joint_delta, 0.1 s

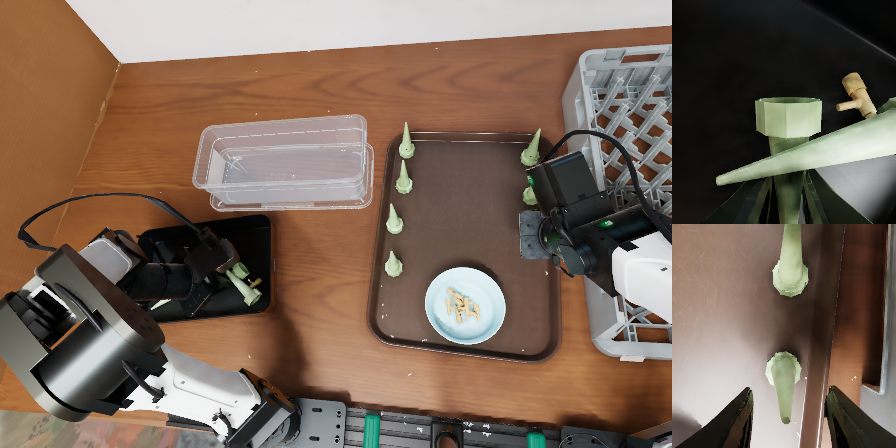R joints 27 86 47 -27 10 18, 310 -142 77, 44 0 -90, 7 -100 3, 39. L joints 49 103 51 -45 25 100, 218 398 19, 27 -34 -90, -76 -64 1, 15. Camera 40 24 754, 37 22 -91, 10 -98 -19

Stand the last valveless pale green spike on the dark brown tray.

R518433567416505493501 L537504553446476554495
